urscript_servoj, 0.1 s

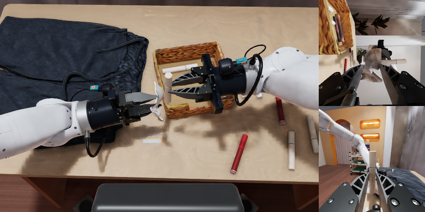R joints -8 -51 -36 -70 99 -41 69, 404 -17 215, -14 99 0, 99 14 1, 14. L joints 30 -47 21 -71 -133 30 -63, 399 20 153, 14 -98 12, -2 12 99, 38. Camera 8 3 851, 48 1 -88, 0 -100 -1
servoj([-0.1463, -0.8931, -0.6306, -1.2147, 1.7363, -0.7139, 1.2020]) # right
rq_move(212) # right
servoj([0.5235, -0.8150, 0.3704, -1.2330, -2.3159, 0.5171, -1.1010]) # left
rq_move(136) # left

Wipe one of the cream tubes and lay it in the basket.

servoj([-0.1519, -0.8962, -0.6269, -1.2139, 1.7403, -0.7143, 1.2049]) # right
rq_move(255) # right
servoj([0.5228, -0.8173, 0.3683, -1.2385, -2.3184, 0.5155, -1.0983]) # left
rq_move(255) # left
